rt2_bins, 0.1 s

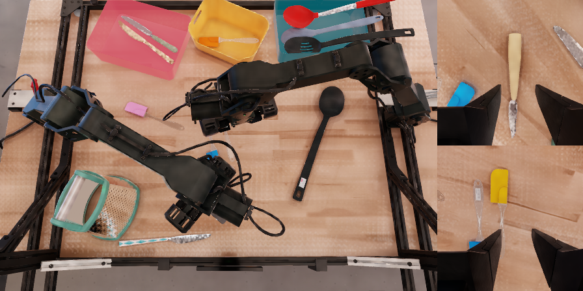R -30 -17 84, 14 3 -99, 30 -96 1, 33. L -217 65 62, 0 0 -100, -76 65 0, 39. Camera -300 27 831, 27 0 -96, 0 -100 0

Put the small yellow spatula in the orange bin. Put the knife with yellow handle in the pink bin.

0 126 132 122 128 126 125 146 128 128 128 128 128 128 131
